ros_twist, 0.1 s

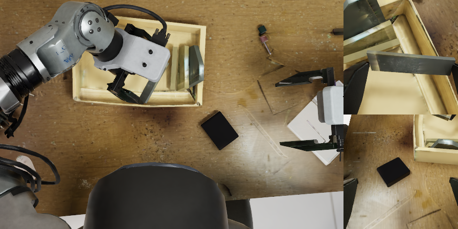R 189 -174 127, -7 87 -49, 100 7 -2, 82. L 243 33 74, -31 -53 -79, -91 41 8, 73. Camera 126 11 844, 8 -2 -100, 2 -100 2

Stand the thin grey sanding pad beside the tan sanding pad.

right_twist: {linear: {x: 0.000, y: 0.000, z: 0.000}, angular: {x: 0.00, y: 0.00, z: 0.00}}
right_gripper: {position: 0.082}
left_twist: {linear: {x: 0.057, y: 0.002, z: -0.057}, angular: {x: -0.60, y: 0.11, z: 0.84}}
left_gripper: {position: 0.062}
